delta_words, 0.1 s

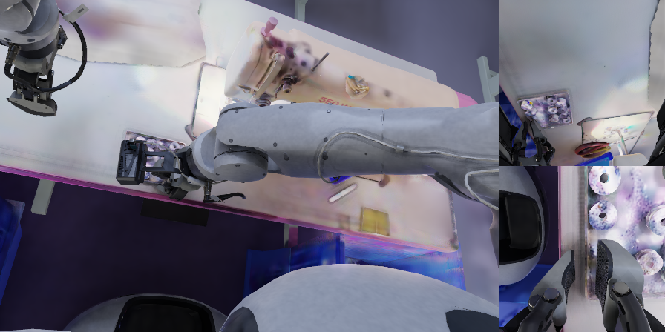R 103 703 226, -31 95 0, 2 0 100, 17. L -105 600 350, 7 99 13, 9 -14 99, 120. Camera 717, 35 87 35, 93 -37 0

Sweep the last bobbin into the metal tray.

R up 6 tipaway 0 open 1 L right 0 open 1
